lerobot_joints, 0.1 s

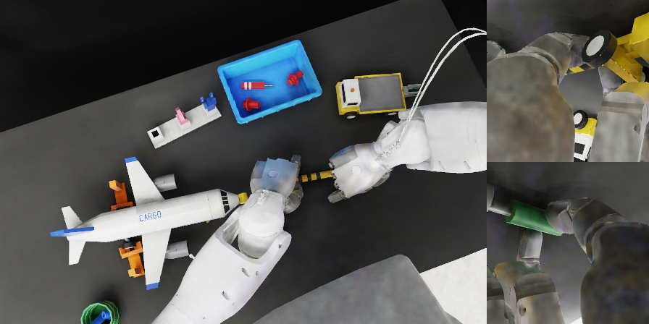R joints 101 -39 -64 85 -126 -38 24, 310 -195 12, -8 2 -100, -18 -98 -1, 12, tips -38 -88 192, -36 -106 191, -19 -80 96, 0 -82 92, 20 -87 81. L joints 38 -16 21 81 -129 14 -24, 371 -107 11, -6 -35 -94, 98 -18 0, 11, tips -39 91 191, -38 109 193, -17 78 100, 1 80 93, 21 83 84. Camera 256 60 998, 19 -7 -98, -35 -94 0
{"right_j1.pos": 101.2, "right_j2.pos": -39.4, "right_j3.pos": -63.7, "right_j4.pos": 85.5, "right_j5.pos": -126.3, "right_j6.pos": -38.4, "right_j7.pos": 23.5, "right_grip.pos": 13, "right_thumb_x.pos": -38.4, "right_thumb_y.pos": -88.5, "right_thumb_z.pos": 191.6, "right_index_x.pos": -35.5, "right_index_y.pos": -106.2, "right_index_z.pos": 191.3, "right_middle_x.pos": -19.2, "right_middle_y.pos": -79.8, "right_middle_z.pos": 96.3, "right_ring_x.pos": 0.2, "right_ring_y.pos": -82.1, "right_ring_z.pos": 92.4, "right_little_x.pos": 20.0, "right_little_y.pos": -87.5, "right_little_z.pos": 80.9, "left_j1.pos": 38.0, "left_j2.pos": -16.2, "left_j3.pos": 20.8, "left_j4.pos": 81.1, "left_j5.pos": -129.4, "left_j6.pos": 13.6, "left_j7.pos": -23.7, "left_grip.pos": 11, "left_thumb_x.pos": -38.6, "left_thumb_y.pos": 90.7, "left_thumb_z.pos": 191.0, "left_index_x.pos": -37.9, "left_index_y.pos": 109.0, "left_index_z.pos": 193.1, "left_middle_x.pos": -16.8, "left_middle_y.pos": 78.4, "left_middle_z.pos": 100.1, "left_ring_x.pos": 1.1, "left_ring_y.pos": 79.7, "left_ring_z.pos": 92.8, "left_little_x.pos": 20.9, "left_little_y.pos": 82.5, "left_little_z.pos": 84.4}

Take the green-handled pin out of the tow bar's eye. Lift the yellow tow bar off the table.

{"right_j1.pos": 102.5, "right_j2.pos": -38.2, "right_j3.pos": -66.3, "right_j4.pos": 86.5, "right_j5.pos": -125.9, "right_j6.pos": -39.4, "right_j7.pos": 21.5, "right_grip.pos": 0, "right_thumb_x.pos": -38.4, "right_thumb_y.pos": -88.5, "right_thumb_z.pos": 191.6, "right_index_x.pos": -35.5, "right_index_y.pos": -106.2, "right_index_z.pos": 191.3, "right_middle_x.pos": -19.2, "right_middle_y.pos": -79.8, "right_middle_z.pos": 96.3, "right_ring_x.pos": 0.2, "right_ring_y.pos": -82.1, "right_ring_z.pos": 92.4, "right_little_x.pos": 20.0, "right_little_y.pos": -87.5, "right_little_z.pos": 80.8, "left_j1.pos": 38.0, "left_j2.pos": -16.2, "left_j3.pos": 20.8, "left_j4.pos": 81.1, "left_j5.pos": -129.4, "left_j6.pos": 13.6, "left_j7.pos": -23.7, "left_grip.pos": 0, "left_thumb_x.pos": -38.7, "left_thumb_y.pos": 90.6, "left_thumb_z.pos": 191.0, "left_index_x.pos": -37.9, "left_index_y.pos": 108.9, "left_index_z.pos": 193.0, "left_middle_x.pos": -16.7, "left_middle_y.pos": 78.4, "left_middle_z.pos": 100.2, "left_ring_x.pos": 1.1, "left_ring_y.pos": 79.7, "left_ring_z.pos": 92.8, "left_little_x.pos": 20.8, "left_little_y.pos": 82.5, "left_little_z.pos": 84.4}
